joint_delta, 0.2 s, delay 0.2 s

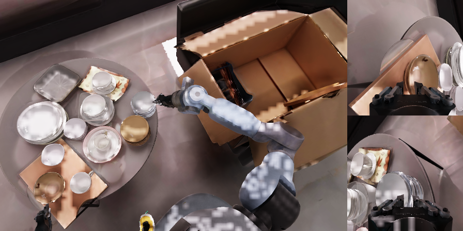R joints -52 41 19 103 130 -15 55, 551 -320 120, 62 19 -76, -61 -49 -62, 16. L joints 52 -25 -2 -105 -140 1 -33, 527 312 94, 66 -22 -71, 57 -46 68, 23. Camera 136 -23 1134, 28 -28 -92, -71 -70 0

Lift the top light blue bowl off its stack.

R510508490486492497493484 L512514493487492496503501
